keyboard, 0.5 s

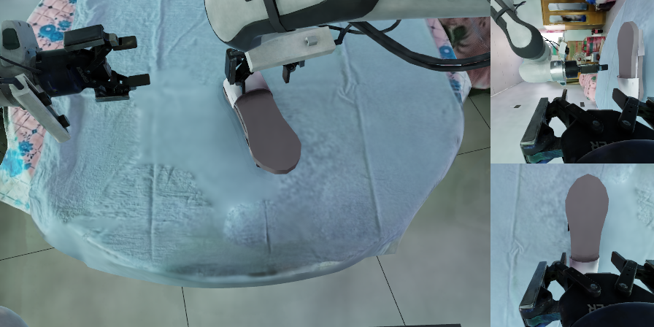R 47 558 449, 3 100 -7, -95 1 -31, 88. L -166 457 419, 98 1 20, -1 100 0, 88. Camera 706, 1 90 44, 100 -2 0

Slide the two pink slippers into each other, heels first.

R> f1
